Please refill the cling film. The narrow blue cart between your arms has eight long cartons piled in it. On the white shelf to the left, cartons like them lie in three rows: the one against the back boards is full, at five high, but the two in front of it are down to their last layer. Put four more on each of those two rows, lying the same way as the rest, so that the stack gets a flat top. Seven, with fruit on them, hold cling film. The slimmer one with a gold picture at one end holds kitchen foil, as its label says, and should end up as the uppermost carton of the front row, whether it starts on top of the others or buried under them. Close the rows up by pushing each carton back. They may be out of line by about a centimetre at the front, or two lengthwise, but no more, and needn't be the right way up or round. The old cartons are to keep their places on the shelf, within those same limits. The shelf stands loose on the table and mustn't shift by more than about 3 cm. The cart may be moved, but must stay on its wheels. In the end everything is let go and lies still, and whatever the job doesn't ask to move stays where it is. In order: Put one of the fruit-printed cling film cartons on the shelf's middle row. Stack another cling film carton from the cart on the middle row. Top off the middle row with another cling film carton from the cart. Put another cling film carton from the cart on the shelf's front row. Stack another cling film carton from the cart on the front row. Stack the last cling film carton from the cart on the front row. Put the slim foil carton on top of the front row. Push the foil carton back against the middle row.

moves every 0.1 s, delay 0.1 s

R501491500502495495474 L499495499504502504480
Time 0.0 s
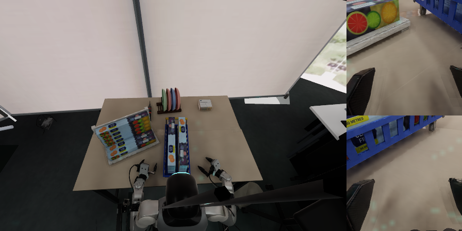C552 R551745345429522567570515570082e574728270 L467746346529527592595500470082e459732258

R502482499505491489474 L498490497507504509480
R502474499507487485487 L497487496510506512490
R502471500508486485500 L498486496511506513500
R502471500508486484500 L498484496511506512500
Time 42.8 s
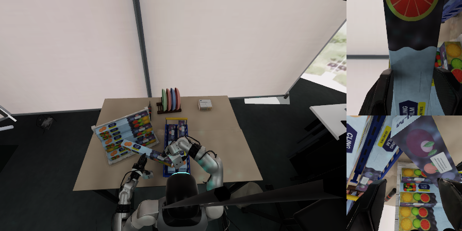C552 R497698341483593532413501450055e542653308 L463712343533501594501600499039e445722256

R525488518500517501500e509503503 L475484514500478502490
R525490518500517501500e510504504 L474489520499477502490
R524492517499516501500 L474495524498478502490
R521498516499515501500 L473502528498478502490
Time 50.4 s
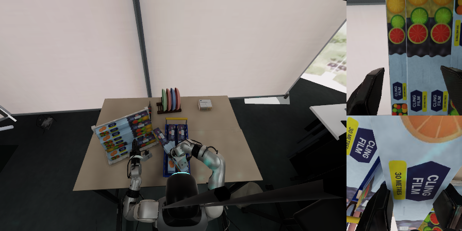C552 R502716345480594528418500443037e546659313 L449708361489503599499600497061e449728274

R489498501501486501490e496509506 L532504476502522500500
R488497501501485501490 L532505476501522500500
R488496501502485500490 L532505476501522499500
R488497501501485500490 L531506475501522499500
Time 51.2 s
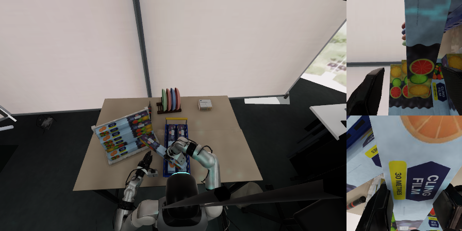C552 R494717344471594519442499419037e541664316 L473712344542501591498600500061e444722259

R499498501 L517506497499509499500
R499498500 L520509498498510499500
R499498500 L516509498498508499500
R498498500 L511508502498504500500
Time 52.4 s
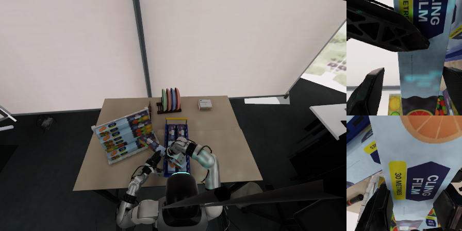C552 R494716345471594520443499418037e541664316 L486714347557500582499600501061e444724267

L496505502
L496504502
L496504501
L496504501
L497503501
L498502501
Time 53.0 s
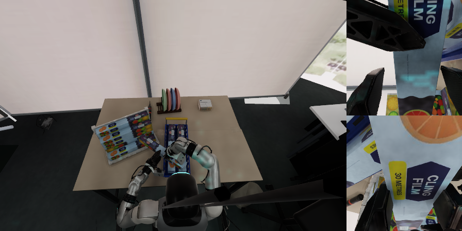C552 R494716345471594520443499418038e541664316 L486715347557501582498600500061e444724267

hold
hold
hold
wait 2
L499501500500500500466
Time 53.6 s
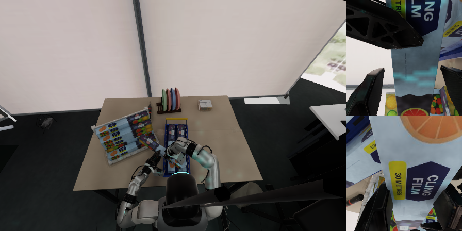C552 R494716345471593520443499418038e541664316 L485715347556501583499600499061e444724267

L499502499500500500466
L500502499500500500479
L500500499501500500488
L500500500501500500489
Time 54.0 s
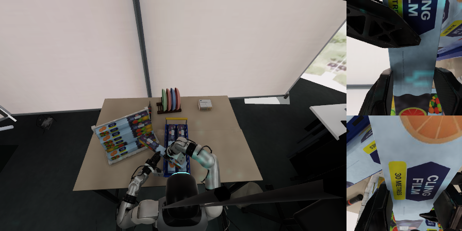C552 R494716344470594519443499418038e541664316 L485716347556502583499600499040e444724267

L500500500501500500489
R500500501500500500519
R500500500500500500519
R501500500500500500512
R501502499 L501497499
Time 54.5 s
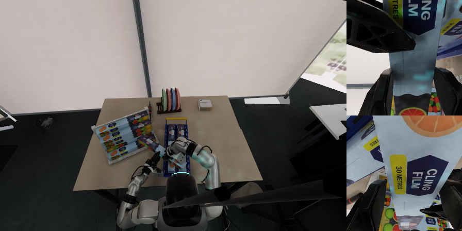C552 R493716345470593520443499418055e541663315 L485716347556502583499600498040e444724267

R501502499 L501498499
R500502499 L501498499
R500502499 L501498500
R503487497
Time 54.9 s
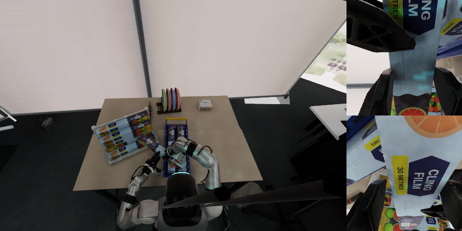C552 R493716345470593521443500418055e541663315 L485716347556502583499600499040e444724267

R506473495
R508461494
R507472496
R506486502499507499500 L492499502500494500490
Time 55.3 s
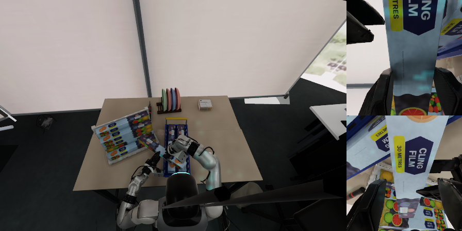C552 R495707343470593521444500417055e541659313 L485716347556502583499600499040e445725266

R506495506499513500500 L483499504500487500490
R505496507499517500500 L474499506500480500490
R504497507498518501500 L470498508500477501490
R504497509499519501500 L469498507500477501490
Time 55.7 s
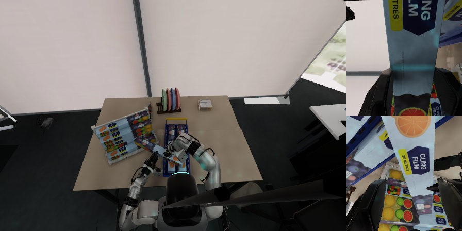C552 R497704345474593524433501426055e540657311 L480716348543501590500600499039e447726264

R503498509499519501500 L469499506500477502490
R503499509499519501500 L469499506500477502490
R504500509499519501500 L470499506500478502490
R504500509500519502500 L471499506499478501490
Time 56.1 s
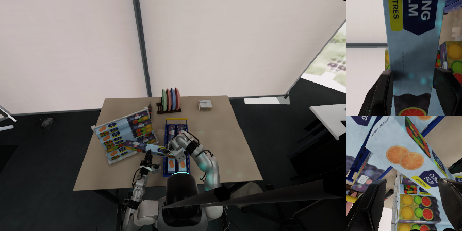C552 R498703348480594529419501442055e537656310 L469715350516501599500600499039e452730262

R504501509500519501500 L471496507500478501490
R504503509499518501500 L470492508500478502490
R504504509499519501500 L470489509499478502490
R504505510500519502500 L469484511499478502490
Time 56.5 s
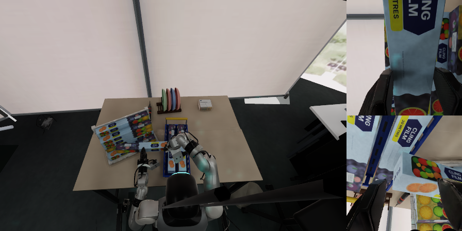C552 R499704351487594533408501460055e536656310 L459713353490501600500600499039e457733267

R504508509500518501500 L469481513499479501490
R504507506500513500500 L476486510498485501490
R503510505500512500500 L477485512498487501490
R504514506500512500500 L475482515498487501490
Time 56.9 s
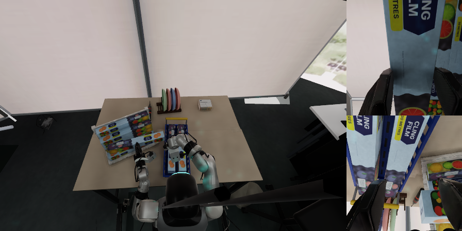C552 R499706353492593535403501477055e535657310 L450706357470501595500600499039e458733278

R504516506500513501500 L474476518499486502490
R504520505500512500500 L475486521498489501490
R504522504500510500500 L477495523498493501490
R503521504500508500500 L481501523498495501490
